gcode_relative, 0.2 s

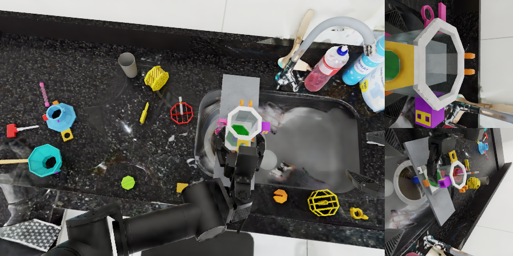R 360 -310 211, 41 71 -57, 87 -49 1, 102. L 435 -64 62, 91 -1 -42, -1 -100 1, 88. Camera 160 48 884, 31 4 -95, 12 -99 0

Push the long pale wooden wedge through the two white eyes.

T1 G91 G1 X0.0 Y0.0 Z0.0 A0.0 B0.0 C0.0 S103.0
T2 G91 G1 X-8.8 Y1.5 Z4.6 A0.1 B0.0 C0.2 S93.6
